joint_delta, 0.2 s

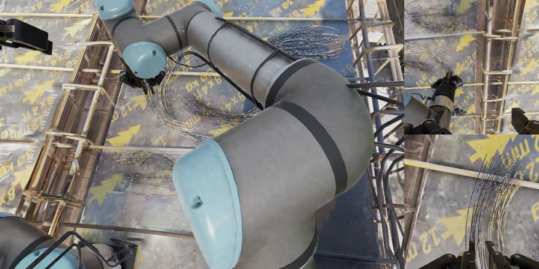R joints 127 -46 67 -111 -90 204, 524 261 79, -1 0 -100, 23 -97 0, 17. L joints 72 -127 113 -102 -81 -15, 370 366 423, 46 2 -89, 1 100 3, 87. Camera 79 1 767, 41 10 -91, 13 -99 -6

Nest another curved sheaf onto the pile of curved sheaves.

R500493495509500499483
